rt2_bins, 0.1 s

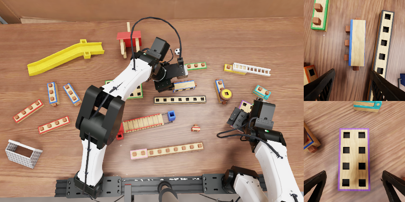R 229 -333 62, 43 -24 -87, -50 -87 0, 85. L 397 -49 67, 6 -48 -87, -99 -14 0, 57. Camera 27 32 872, 34 0 -94, -2 -100 -1

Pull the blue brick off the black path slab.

0 128 128 128 128 128 128 13 128 128 128 128 128 128 98
